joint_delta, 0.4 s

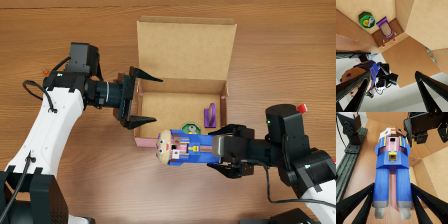R joints 17 54 39 -38 -45 -61, 191 -71 193, 22 79 -57, 96 -8 26, 65. L joints -5 94 70 -50 67 -75, 307 63 227, 2 -93 -38, 85 -19 50, 88. Camera 23 42 902, 35 -1 -94, -3 -100 0

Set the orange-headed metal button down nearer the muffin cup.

R616507424539577602459 L555475462551406582501
